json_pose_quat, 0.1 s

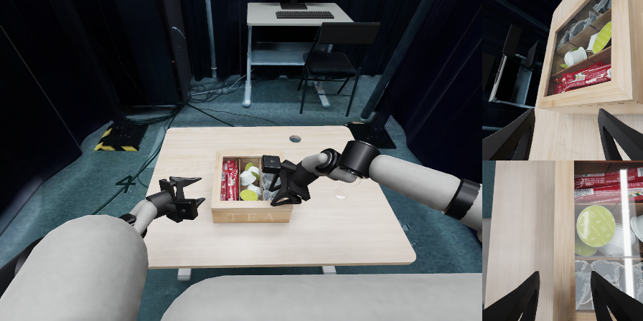R 443 -28 123, -1 58 -81, 100 1 -1, 45. L 455 174 139, 62 -72 -30, -55 -12 -83, 56. Base. Camera 64 62 653, 70 0 -72, -1 -100 0
{"right": {"position": [0.443, -0.028, 0.123], "rotation": [0.221, -0.672, -0.674, -0.213], "gripper": 0.045}, "left": {"position": [0.455, 0.174, 0.139], "rotation": [0.057, -0.464, 0.661, -0.588], "gripper": 0.056}, "base": [0.000, 0.000, 0.000]}

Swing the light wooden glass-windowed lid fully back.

{"right": {"position": [0.443, -0.028, 0.109], "rotation": [0.221, -0.672, -0.674, -0.214], "gripper": 0.046}, "left": {"position": [0.458, 0.165, 0.126], "rotation": [0.058, -0.464, 0.660, -0.588]}}
